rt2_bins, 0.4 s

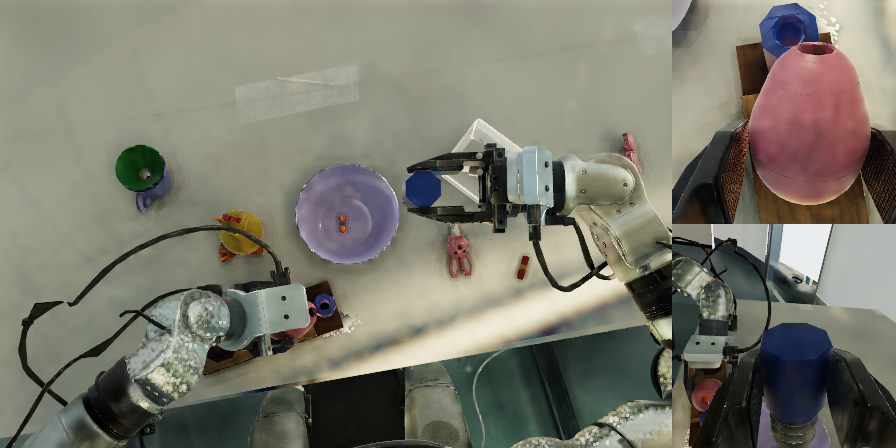R 291 -88 243, 15 99 -4, 98 -15 16, 33. L 208 66 32, 0 -53 -85, -100 -1 1, 54. Camera 146 16 822, 21 -3 -98, -16 -99 0

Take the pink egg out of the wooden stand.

0 128 128 128 128 128 128 255 131 124 149 126 125 131 214
